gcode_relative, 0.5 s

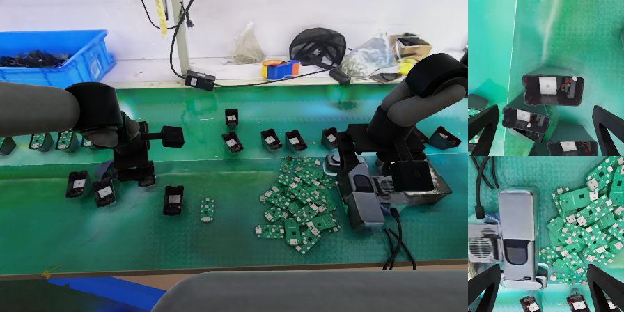R 356 -195 160, 0 -3 -100, 3 100 -3, 78. L 442 280 96, 30 8 -95, -92 -23 -31, 85. Base. Camera 65 58 505, 69 0 -72, 0 -100 -1

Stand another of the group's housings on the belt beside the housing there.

T1 G91 G1 X0.0 Y0.0 Z0.0 A0.0 B0.0 C0.0 S77.6
T2 G91 G1 X-2.3 Y3.5 Z-12.1 A-0.5 B0.2 C-0.1 S86.5
M100 (base) 0.0 0.0 0.1
